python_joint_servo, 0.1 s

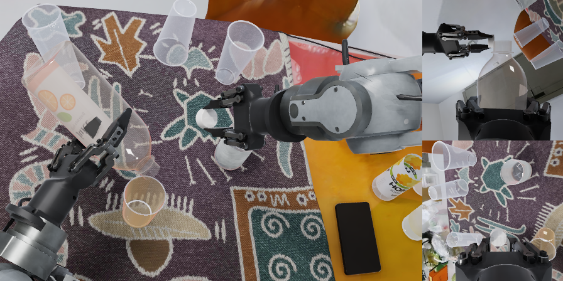R joints 52 65 -114 107 -115 24 -6, 524 -24 225, 46 30 -84, -86 -9 -50, 31. L joints 69 -59 -9 -91 99 5 -31, 513 126 247, 82 -55 15, 40 38 -83, 81. Camera 153 202 845, 45 -30 -84, -14 -95 27
right.servo_j([0.900, 1.138, -1.992, 1.861, -2.008, 0.425, -0.099])
right.gripper.move(0.031)
left.servo_j([1.204, -1.024, -0.162, -1.580, 1.721, 0.080, -0.538])
left.gripper.move(0.081)

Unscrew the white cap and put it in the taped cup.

right.servo_j([0.881, 1.155, -1.991, 1.784, -1.908, 0.456, -0.035])
right.gripper.move(0.014)
left.servo_j([1.190, -1.007, -0.125, -1.572, 1.856, 0.151, -0.544])
left.gripper.move(0.071)
